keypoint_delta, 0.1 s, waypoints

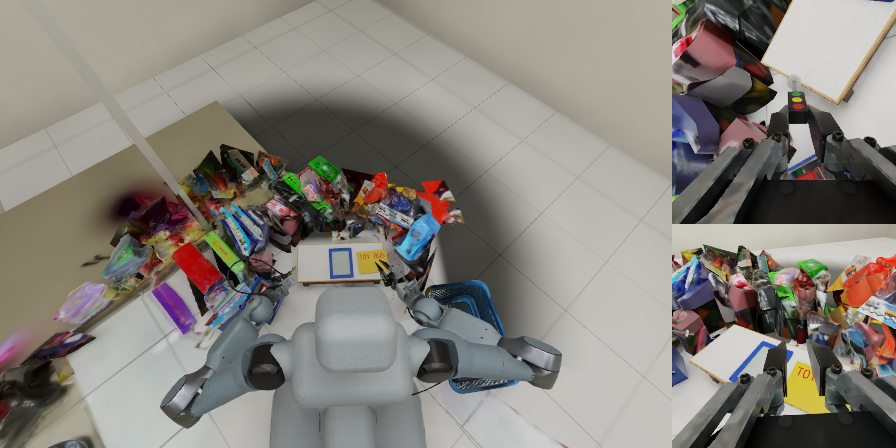R 173 1282 495, -49 37 79, 85 0 53, 20. L -228 1398 476, 19 71 68, 53 50 -68, 17. Camera 1647, 0 88 47, 100 1 0

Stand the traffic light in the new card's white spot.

R500500500496500498504500502 L491479507482518478499524477
